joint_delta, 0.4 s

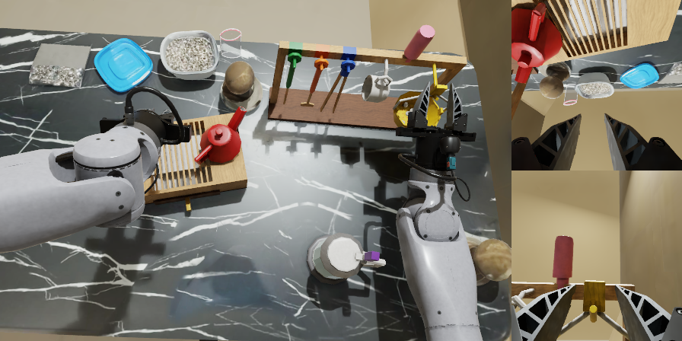R joints 87 59 -95 -83 31 -33 -4, 536 -357 237, 94 -5 35, -5 -100 0, 41. L joints -8 -31 23 -126 58 -6 -60, 472 159 231, 72 -4 -70, 5 100 -1, 25. Camera 164 3 854, 30 -3 -95, 3 -100 4

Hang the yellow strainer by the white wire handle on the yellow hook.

R443495512468499480491501 L500500500500500500500501
